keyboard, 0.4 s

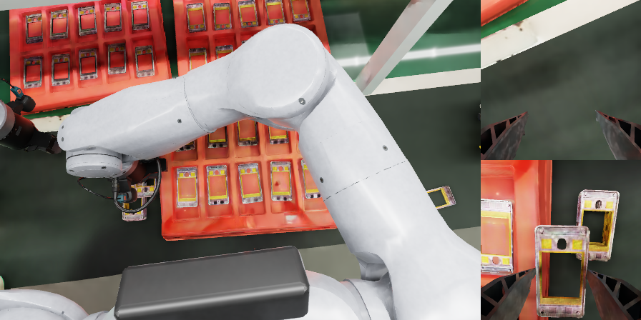R -216 733 157, 1 100 0, -100 1 -10, 48. L -445 724 220, 0 100 0, 97 0 -26, 65. Camera 831, 0 97 26, 100 0 0

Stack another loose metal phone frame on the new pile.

R> a31 f30 s10 e2 x6
